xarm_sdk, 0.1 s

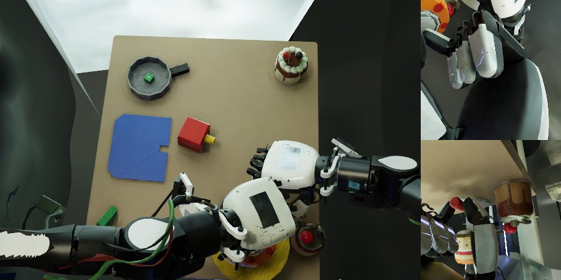R 325 -116 19, -75 43 -51, -50 -87 0, 14, tips 44 93 64, 45 53 70, 22 75 5, 35 74 -9, 46 75 -28. L 251 -74 126, -55 -34 -77, 52 -85 0, 0, tips 40 -86 67, 38 -59 69, 22 -73 14, 36 -74 -2, 50 -73 -16. Camera 174 10 870, 31 -1 -95, 5 -100 3
right.set_servo_cartesian([325.4, -116.4, 18.8, 179.8, 59.5, -30.1])
right.set_gripper_position(127)
right.move_thumb(43.8, 92.9, 63.9)
right.move_index(45.2, 52.7, 69.7)
right.move_middle(21.8, 74.6, 5.1)
right.move_ring(35.0, 74.5, -8.8)
right.move_little(46.2, 74.6, -28.1)
left.set_servo_cartesian([251.0, -74.1, 125.6, 179.9, 39.9, 31.5])
left.set_gripper_position(0)
left.move_thumb(39.9, -86.3, 67.1)
left.move_index(37.7, -59.4, 68.7)
left.move_middle(21.9, -73.2, 13.8)
left.move_ring(35.5, -74.0, -1.8)
left.move_little(50.4, -73.1, -16.1)

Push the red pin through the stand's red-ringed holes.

right.set_servo_cartesian([331.2, -121.3, 18.8, 179.5, 58.5, -31.2])
right.set_gripper_position(0)
right.move_thumb(43.8, 93.0, 63.9)
right.move_index(45.2, 52.6, 69.7)
left.set_servo_cartesian([251.8, -74.3, 132.3, 179.1, 39.6, 30.9])
left.move_thumb(39.9, -86.4, 67.2)
left.move_index(37.7, -59.5, 68.6)
